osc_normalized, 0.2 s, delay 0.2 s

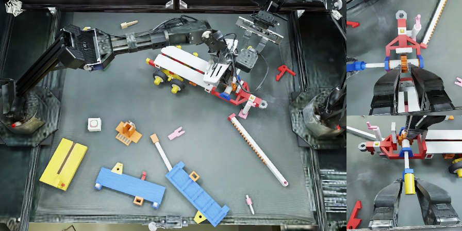R 184 -224 81, -75 41 -52, 47 88 3, 17. L 89 -164 104, -23 -44 -87, -89 46 0, 11. Camera -362 5 993, 35 0 -93, 1 -100 0

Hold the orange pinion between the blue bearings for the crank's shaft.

[-0.003, 0.001, 0.004, 0.000, 0.000, 0.000, 1.00, 0.000, 0.000, 0.000, 0.000, 0.000, 0.000, 1.00]
